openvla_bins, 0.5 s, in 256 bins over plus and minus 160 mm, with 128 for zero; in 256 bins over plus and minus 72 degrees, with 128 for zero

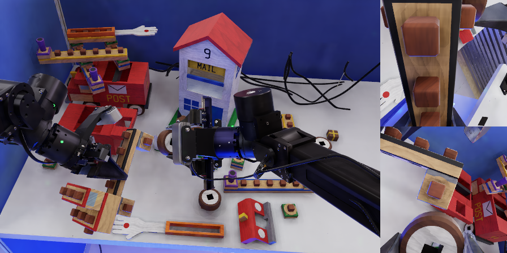R -32 31 650, -88 5 47, -3 -100 5, 51. L -137 88 617, 68 48 55, 64 -4 -76, 31. Camera 701, 3 -68 -73

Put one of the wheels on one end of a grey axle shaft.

129 128 128 128 128 128 28 128 128 128 128 128 128 0
